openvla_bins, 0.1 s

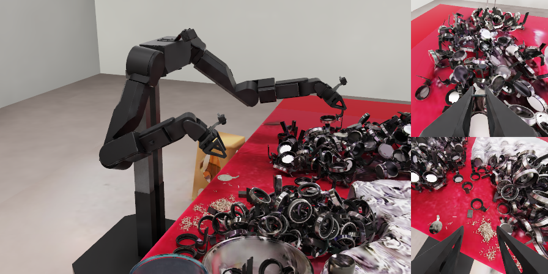R 64 55 1678, 74 63 23, 0 34 -94, 60. L 646 -140 2150, 79 58 22, -1 36 -93, 21. Base. Camera 835, 0 -94 -34

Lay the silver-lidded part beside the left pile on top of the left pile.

128 128 128 128 128 128 153 128 130 129 128 128 128 0 128 128 128
